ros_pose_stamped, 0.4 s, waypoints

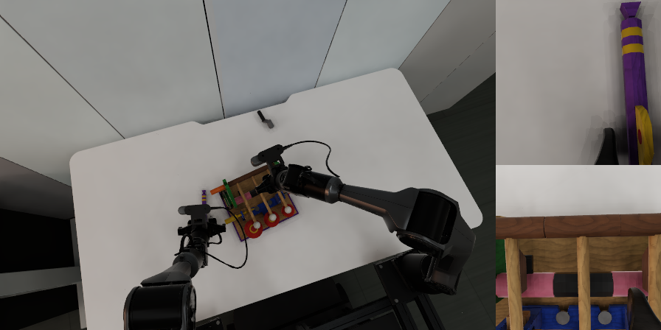R 367 -26 123, 29 3 -96, 11 -99 0, 31. L 335 220 15, 48 -13 -87, -26 -97 0, 37. Camera 197 119 916, 29 -10 -95, -33 -94 0
right_pose: {position: {x: 0.3666, y: -0.0260, z: 0.1227}, orientation: {x: -0.988, y: -0.053, z: -0.145, w: 0.008}}
right_gripper: {position: 0.0308}
left_pose: {position: {x: 0.3352, y: 0.2202, z: 0.0152}, orientation: {x: 0.958, y: -0.126, z: 0.254, w: 0.034}}
left_gripper: {position: 0.0366}

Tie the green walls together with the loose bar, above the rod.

right_pose: {position: {x: 0.3667, y: -0.0260, z: 0.1227}, orientation: {x: -0.988, y: -0.053, z: -0.145, w: 0.008}}
right_gripper: {position: 0.0312}
left_pose: {position: {x: 0.3384, y: 0.2202, z: 0.0164}, orientation: {x: 0.958, y: -0.124, z: 0.257, w: 0.034}}
left_gripper: {position: 0.0369}
